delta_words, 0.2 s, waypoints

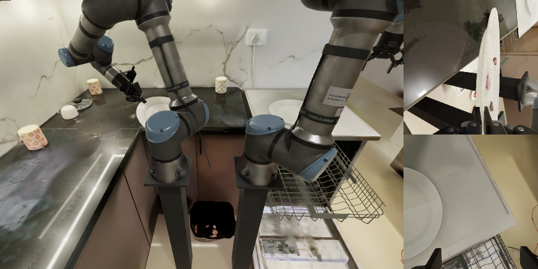R 743 295 867, 10 98 18, 88 0 -48, 88. L -308 442 927, 72 62 -31, 57 -79 -25, 6. Camera 581, -1 58 82, 100 3 0

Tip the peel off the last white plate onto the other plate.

R right 0 L right 7 up 13 near 3 tipaway 2 tipleft 3 close 6
